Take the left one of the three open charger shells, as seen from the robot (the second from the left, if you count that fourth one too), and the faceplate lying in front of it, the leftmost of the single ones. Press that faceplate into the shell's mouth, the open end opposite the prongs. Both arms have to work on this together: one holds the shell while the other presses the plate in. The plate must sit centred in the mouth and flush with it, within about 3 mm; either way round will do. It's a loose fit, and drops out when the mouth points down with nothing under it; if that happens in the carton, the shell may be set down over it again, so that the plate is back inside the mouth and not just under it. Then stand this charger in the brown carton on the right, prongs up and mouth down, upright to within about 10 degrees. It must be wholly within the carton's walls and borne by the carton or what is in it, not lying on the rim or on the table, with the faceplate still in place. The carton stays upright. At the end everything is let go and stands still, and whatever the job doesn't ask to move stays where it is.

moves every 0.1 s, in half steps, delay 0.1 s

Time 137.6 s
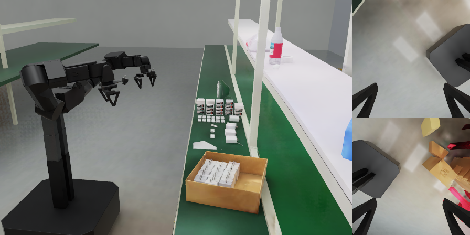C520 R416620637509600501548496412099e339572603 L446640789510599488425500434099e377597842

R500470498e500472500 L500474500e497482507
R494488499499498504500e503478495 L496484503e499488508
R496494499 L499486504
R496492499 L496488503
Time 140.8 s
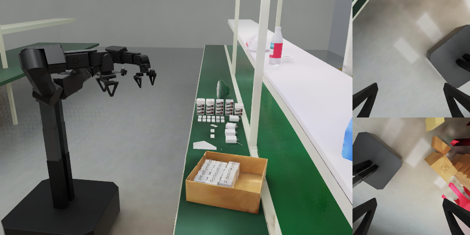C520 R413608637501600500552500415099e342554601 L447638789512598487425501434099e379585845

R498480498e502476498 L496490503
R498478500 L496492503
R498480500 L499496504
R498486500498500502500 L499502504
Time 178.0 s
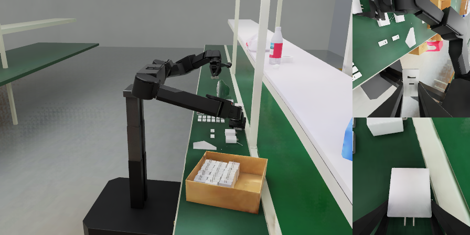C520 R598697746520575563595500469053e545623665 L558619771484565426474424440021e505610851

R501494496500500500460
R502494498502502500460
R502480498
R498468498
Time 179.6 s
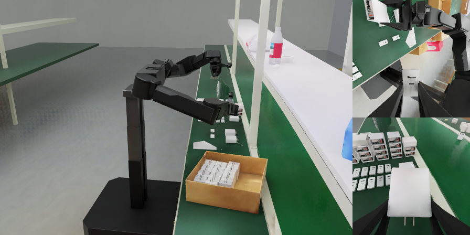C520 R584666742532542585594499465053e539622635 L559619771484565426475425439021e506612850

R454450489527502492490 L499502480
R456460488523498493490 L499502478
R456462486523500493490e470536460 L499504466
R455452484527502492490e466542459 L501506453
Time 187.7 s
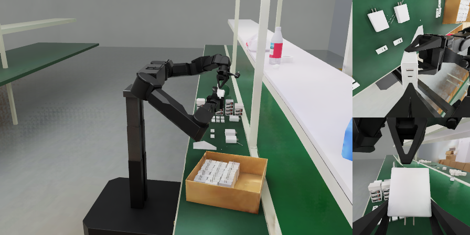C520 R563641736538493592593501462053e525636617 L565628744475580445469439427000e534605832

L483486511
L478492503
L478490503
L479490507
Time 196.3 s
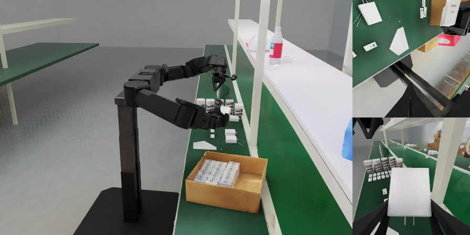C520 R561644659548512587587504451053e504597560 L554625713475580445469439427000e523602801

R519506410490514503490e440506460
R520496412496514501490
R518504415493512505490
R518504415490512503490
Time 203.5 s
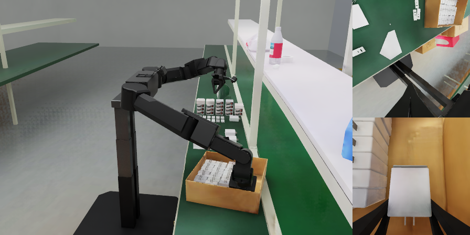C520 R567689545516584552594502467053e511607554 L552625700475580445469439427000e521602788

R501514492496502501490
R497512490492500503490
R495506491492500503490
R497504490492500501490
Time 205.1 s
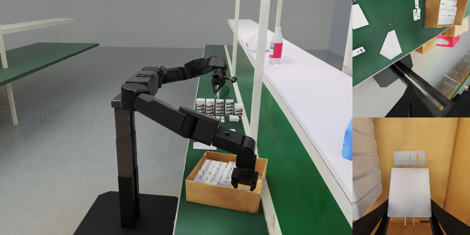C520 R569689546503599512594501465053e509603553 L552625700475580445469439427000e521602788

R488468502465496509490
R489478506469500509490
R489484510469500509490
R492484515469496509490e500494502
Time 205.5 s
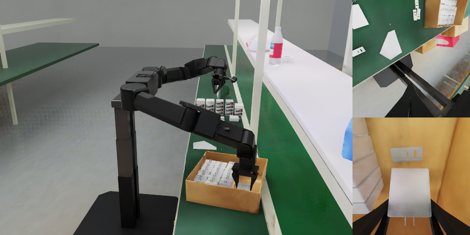C520 R568685546497599486593497463053e509598553 L552625700475580445469439427000e521602788

R499484524469496509490e507500505
R508490539475498506490
R501498538475494508490
R499502533477494509490
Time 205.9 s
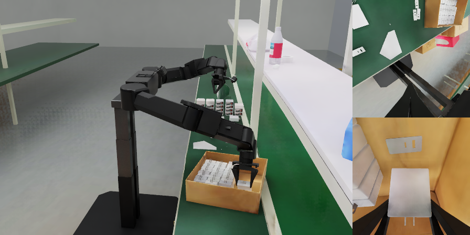C520 R568682547492592462593493463053e511597555 L552625700475580445469439427000e521602788

R495500521479498509490e516508514
R496500517479500507490e514510514
R497506521489498506490
R499504522493496505490
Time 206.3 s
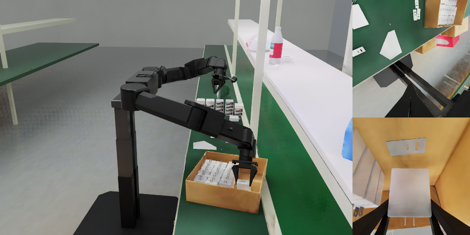C520 R568683549487584447593492464053e514599558 L552625700475580445469439427000e521602788

R500500516
R495502509
R492502503
R492502503
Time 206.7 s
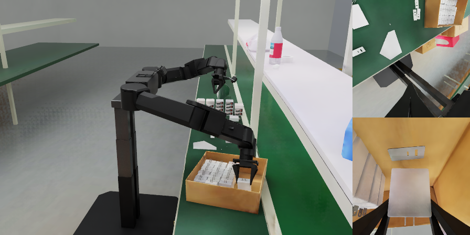C520 R569682551487582445593491465053e516599560 L552625700475580445469439427000e521602788

R492502503
R492502503
R494500503
hold
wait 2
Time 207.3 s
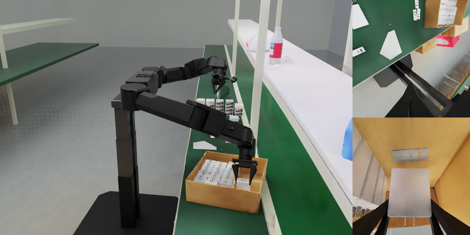C520 R568683552486582445594492466053e516599560 L552625700475580445469439427000e521602788

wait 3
R499502504500498500490
R497504508
R496508513500496502490
R497510507
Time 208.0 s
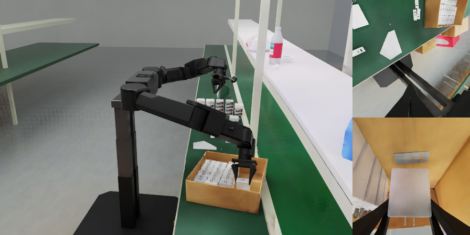C520 R568683553487583445594492466053e516599560 L552625700475580445469439427000e521602788

R498512500
R502510500
R502508500
R504502499
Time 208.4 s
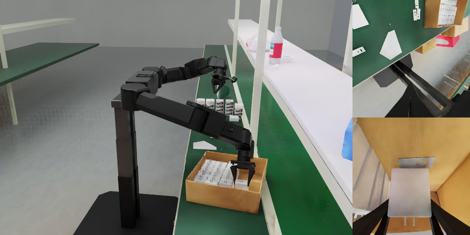C520 R567686553486583446594494467053e516600560 L552625700475580445469439427000e521602788

R504500499
R504500499
R504500501
R504500501
R504500499
R504500501
hold
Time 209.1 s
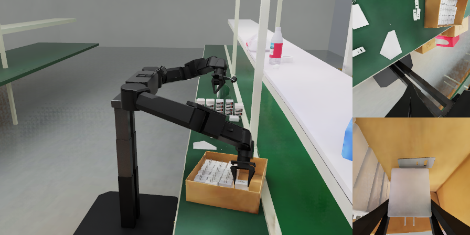C520 R567686553487583445594493467053e516601560 L552625700475580445469439427000e521602788

hold
hold
hold
hold
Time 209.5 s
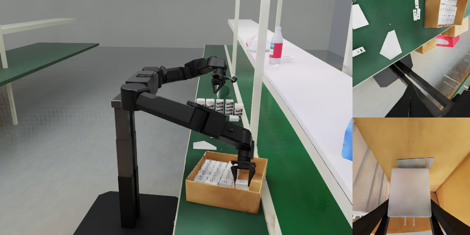C520 R568686553487582445594493467053e516601561 L552625700475580445469439427000e521602788

R501500504
R501500508
R504500512
R504500514
R505500518
R505500519
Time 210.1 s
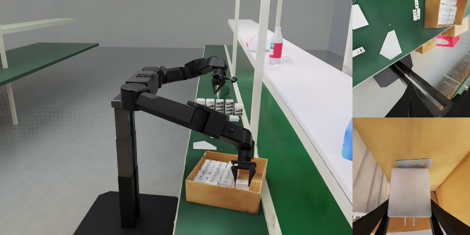C520 R568686554487582444594493467053e517601561 L553625700475580445469439427000e521602788

R503500520
R503500520
R504500516
R508500513
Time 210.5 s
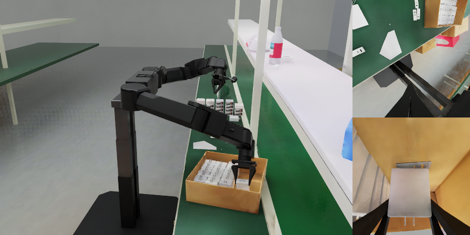C520 R569686555487582444594493467053e518601562 L553625700475580445469439427000e521602788

R511500508
R511500506
R511500504
R510500502
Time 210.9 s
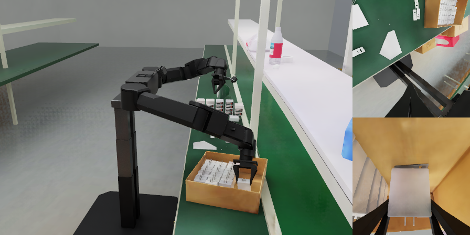C520 R570686556487582444594493467053e519601564 L553625700475580445469439427000e521602788

R507500503
R503500504
hold
hold
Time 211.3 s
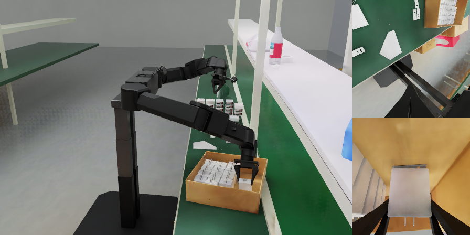C520 R571686556487582444594493467053e520602565 L553625700475580445469439427000e521602788

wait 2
R503500504504500501490
R504502501505498505490
R504502501503500506490
R504502501503500506490
R505502503503500506490
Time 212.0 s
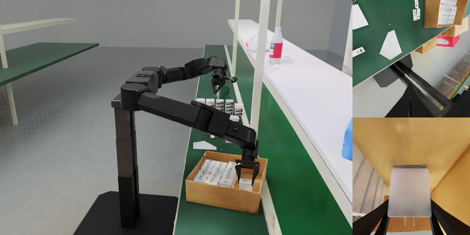C520 R572686555485582446595497468053e521602566 L553625700475580445469439427000e521602788

R505500503503500506490
R503500504503500506490
hold
R501498504
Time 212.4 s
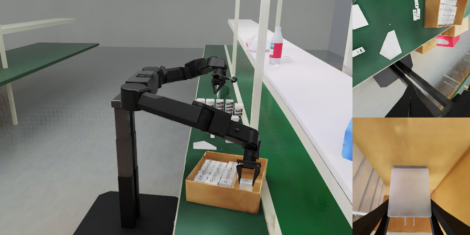C520 R573686556482583447594500467053e522603568 L553625700475580445469439427000e521602788

R499498506
R501498508
R501496510
R501498510
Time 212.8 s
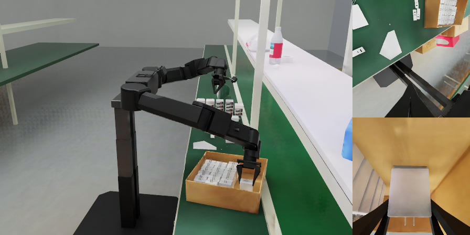C520 R573686556481583447594500467053e523603569 L553625700475580445469439427000e521602788

R501498510
R501500508
R501500508
R501500508
R499500506
R499500506
R499500506
R499500504
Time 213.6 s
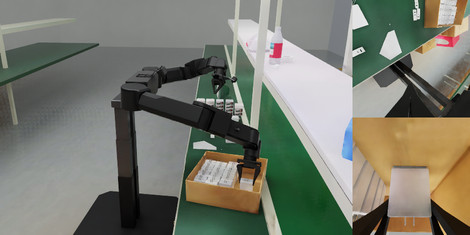C520 R573686557481583447594500467053e523603569 L553625700475580445469439427000e521602788

R501500504
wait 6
R498500502500500502521
R498500502500500502521
R500500502500498502519
R502488490
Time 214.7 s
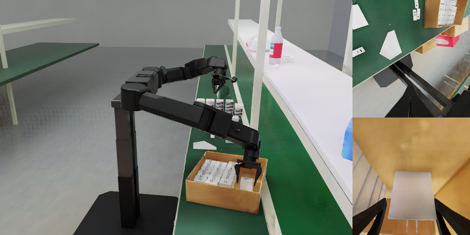C520 R573688559480583449595503468071e524604570 L553625700475580445469439427000e521602788

R504482483
R502486486
R502486488
R502488490
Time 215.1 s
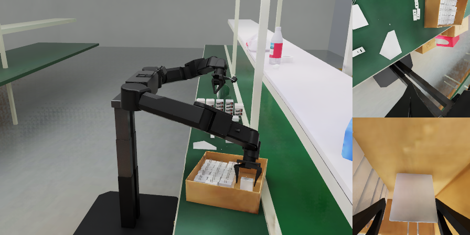C520 R573688559480583448595503469072e524604571 L553625700475580445469439427000e521602788

R501490490
R499494492
R497496492
R497496492
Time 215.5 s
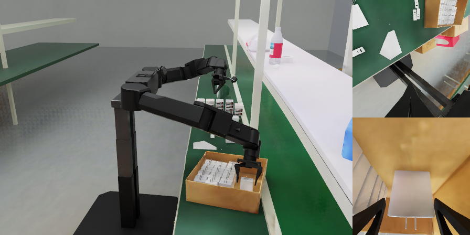C520 R573687559481583448595502469072e524604570 L553625700475580445469439427000e521602788

R499496494
hold
hold
hold
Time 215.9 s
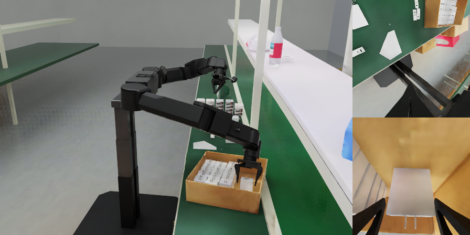C520 R573687558481583448595502468072e523603570 L553625700475580445469439427000e521602788

hold
R500494502
R500488502
R500472500
R498462498
R495442495
R493428493
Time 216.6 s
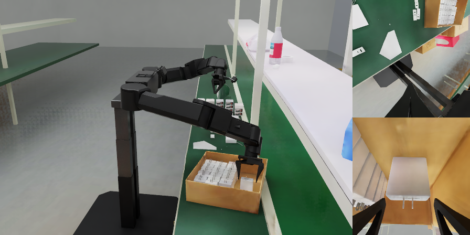C520 R574681557480583447594501467072e522600569 L553625700475580445469439427000e521602788

R495410493
R495400493e481422497
R495416493e487430506
R495432493
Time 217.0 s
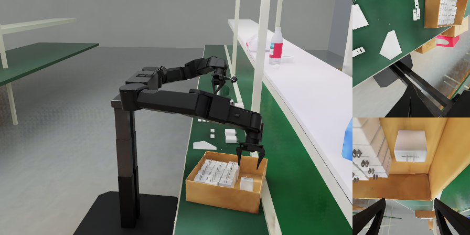C520 R573662554481583448594501467072e519589567 L553625700475580445469439427000e521602788

R494474503
R493500505
R493508505
R493508505
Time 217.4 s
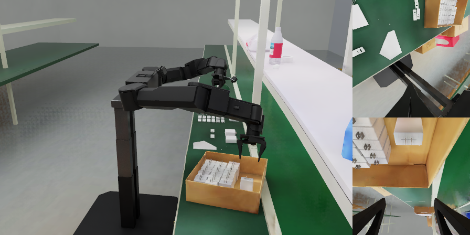C520 R573656554481583447594500467072e518583568 L553625700475580445469439427000e521602788

R493508505
R493508505
R494506503
R498504500
hold
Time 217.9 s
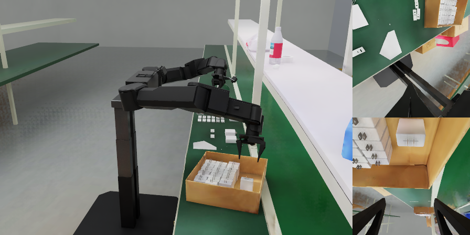C520 R573656554481583447595501468072e518583567 L553625700475580445469439427000e521602788

hold
hold
hold
hold
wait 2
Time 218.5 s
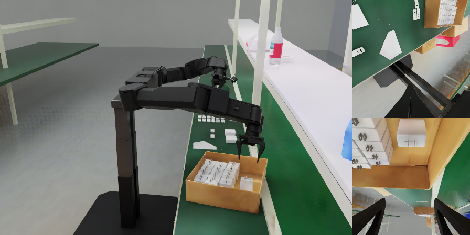C520 R572657554481583447595502468072e518583567 L553625700475580445469439427000e521602788

hold
hold
hold
hold
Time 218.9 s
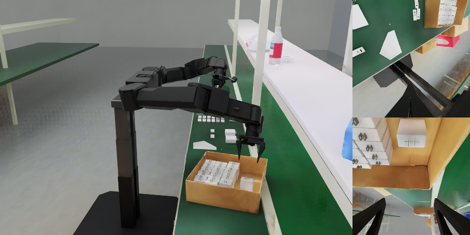C520 R572657554481583447595502468072e518583567 L553625700475580445469439427000e521602788

hold
hold
hold
hold
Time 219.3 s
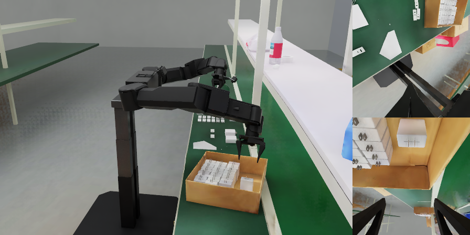C520 R572657554481583447595502468072e518583567 L553625700475580445469439427000e521602788

done
